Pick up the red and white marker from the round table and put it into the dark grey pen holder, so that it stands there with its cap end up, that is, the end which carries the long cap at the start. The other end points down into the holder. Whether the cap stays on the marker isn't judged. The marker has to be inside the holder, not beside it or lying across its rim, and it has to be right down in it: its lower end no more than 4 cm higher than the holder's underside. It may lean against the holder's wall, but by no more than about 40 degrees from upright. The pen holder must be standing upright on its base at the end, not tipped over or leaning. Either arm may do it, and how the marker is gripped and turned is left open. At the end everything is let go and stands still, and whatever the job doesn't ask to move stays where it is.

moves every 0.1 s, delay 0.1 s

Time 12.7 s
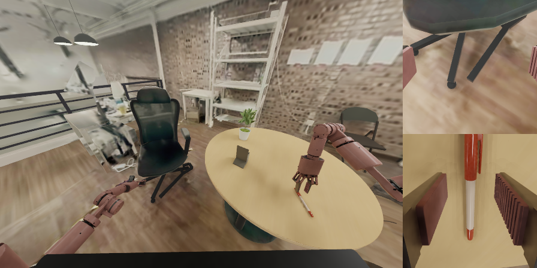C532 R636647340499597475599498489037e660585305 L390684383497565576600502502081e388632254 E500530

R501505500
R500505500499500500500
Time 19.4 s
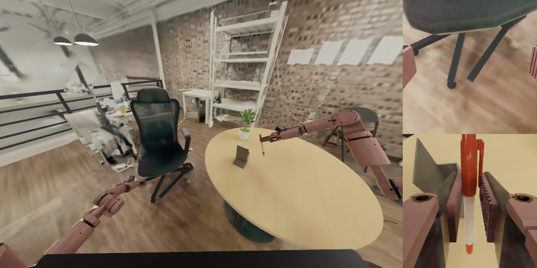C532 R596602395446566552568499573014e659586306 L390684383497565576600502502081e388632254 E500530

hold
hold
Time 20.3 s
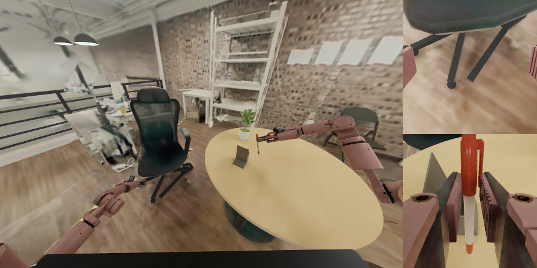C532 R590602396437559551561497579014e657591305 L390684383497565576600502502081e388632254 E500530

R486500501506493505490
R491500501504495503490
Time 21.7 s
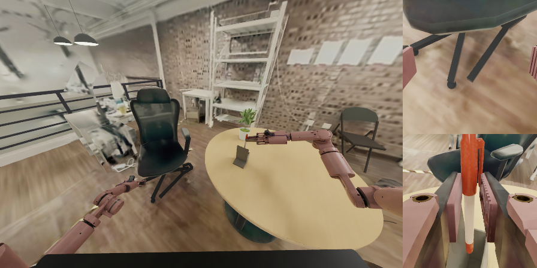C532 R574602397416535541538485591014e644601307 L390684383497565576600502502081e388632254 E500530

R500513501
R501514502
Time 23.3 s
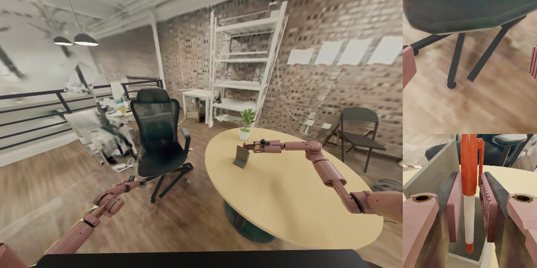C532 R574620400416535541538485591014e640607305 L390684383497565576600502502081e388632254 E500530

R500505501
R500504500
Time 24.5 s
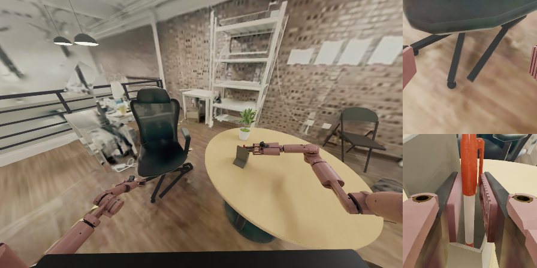C532 R575625401416535541538485591014e639607305 L390684383497565576600502502081e388632254 E500530

R501503500
R500502501
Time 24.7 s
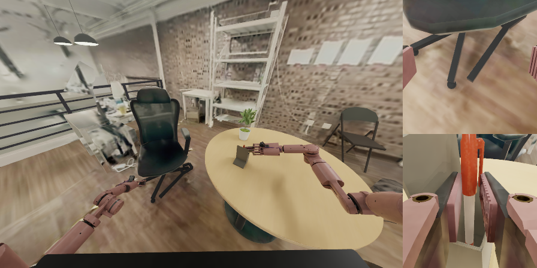C532 R575625401416535541538485591014e639607305 L390684383497565576600502502081e388632254 E500530

R500502501
hold
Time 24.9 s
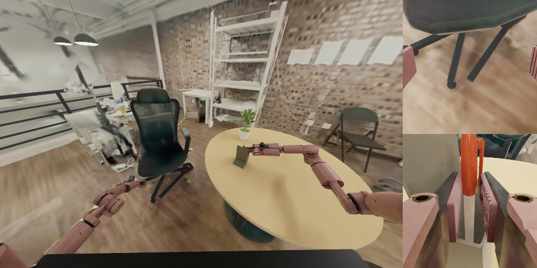C532 R575626401416535541538485591014e638607305 L390684383497565576600502502081e388632254 E500530

hold
hold
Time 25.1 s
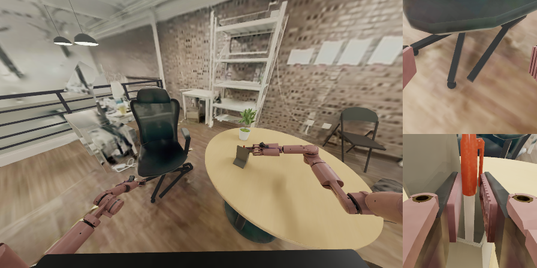C532 R575626401416535541538485591014e638607305 L390684383497565576600502502081e388632254 E500530

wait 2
R500501500500500500514
R500501500500500500511
R500500500500500500509
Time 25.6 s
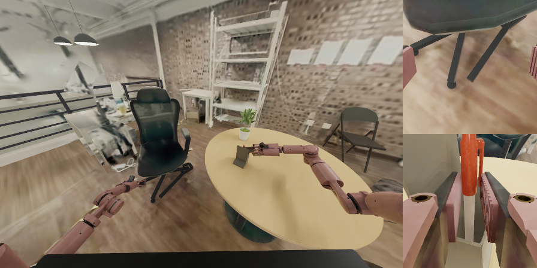C532 R575626401416535541538485591018e638607305 L390684383497565576600502502081e388632254 E500530

hold
hold
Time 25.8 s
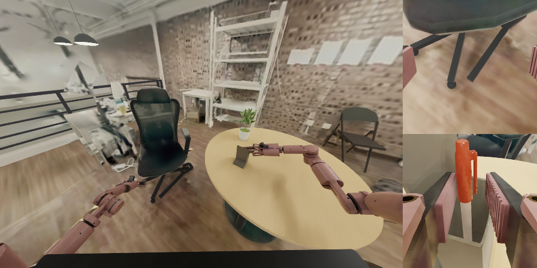C532 R575626401416535541538485591023e638607305 L390684383497565576600502502081e388632254 E500530

hold
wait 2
R516486492
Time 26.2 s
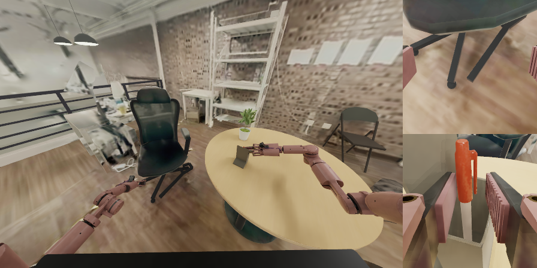C532 R575626401416535541538485591023e639607304 L390684383497565576600502502081e388632254 E500530

R532472483
R535463483
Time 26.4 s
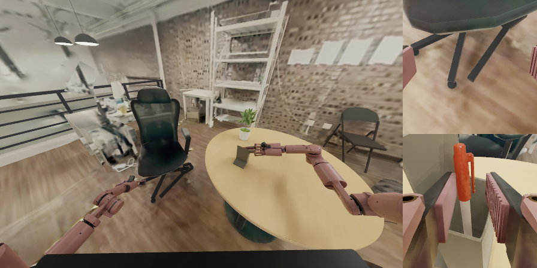C532 R579623399416535541538486591023e642607303 L390684383497565576600502502081e388632254 E500530

R531458486
R525453489
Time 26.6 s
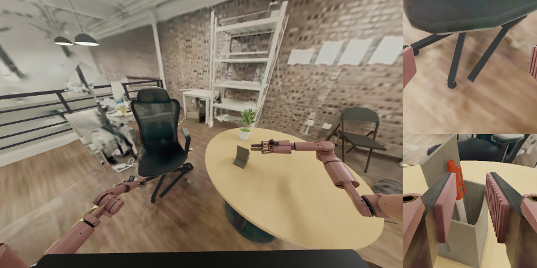C532 R586615395416535541538486591023e647604302 L390684383497565576600502502081e388632254 E500530

R521451491
R511472496
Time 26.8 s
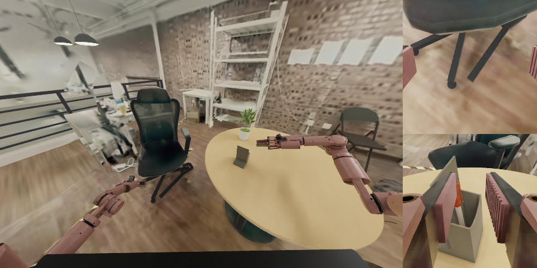C532 R591604393416535541538486591023e652601302 L390684383497565576600502502081e388632254 E500530

R503493500
hold
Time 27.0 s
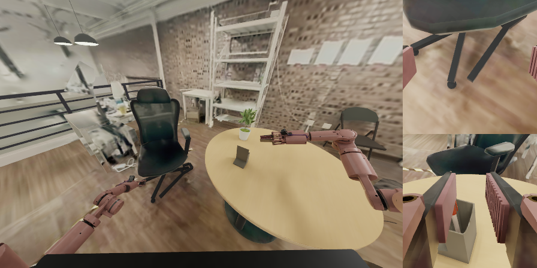C532 R593598393416535542539485591023e654598303 L390684383497565576600502502081e388632254 E500530

hold
hold
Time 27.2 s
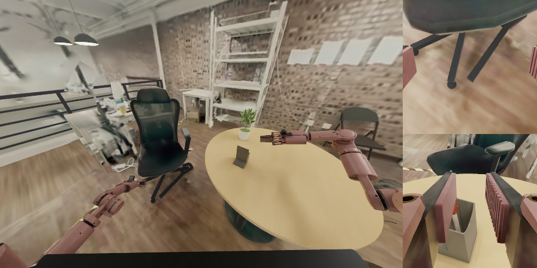C532 R593599393416535542539485591023e654598303 L390684383497565576600502502081e388632254 E500530

hold
hold
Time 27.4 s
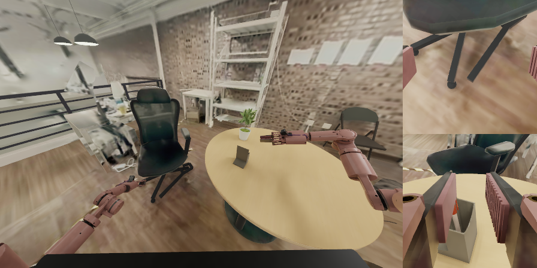C532 R593599393416535542539485591023e654598303 L390684383497565576600502502081e388632254 E500530

hold
hold
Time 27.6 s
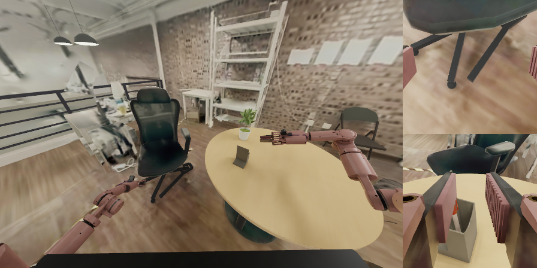C532 R593599393416535542539485591023e654598303 L390684383497565576600502502081e388632254 E500530

hold
hold
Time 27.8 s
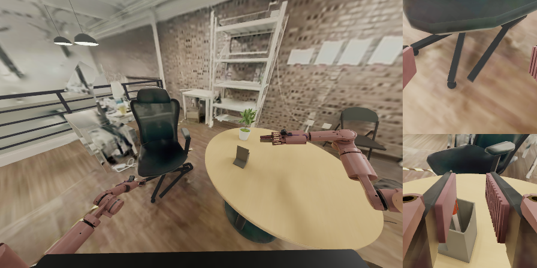C532 R593599393416535542539485591023e654598303 L390684383497565576600502502081e388632254 E500530

hold
hold
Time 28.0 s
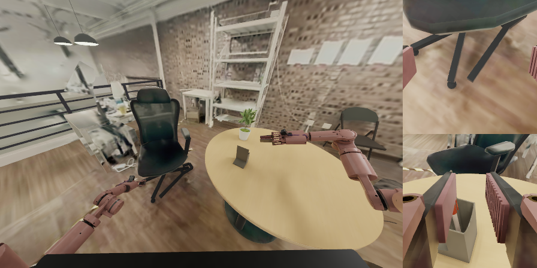C532 R593599393416535542539485591023e654598303 L390684383497565576600502502081e388632254 E500530

hold
hold
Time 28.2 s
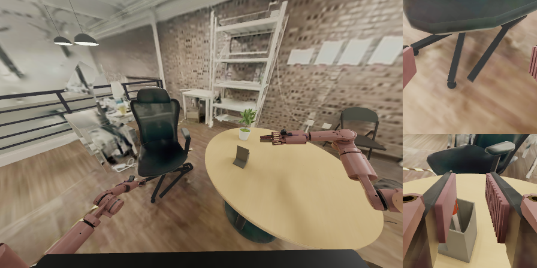C532 R593599393416535542539485591023e654598303 L390684383497565576600502502081e388632254 E500530

done
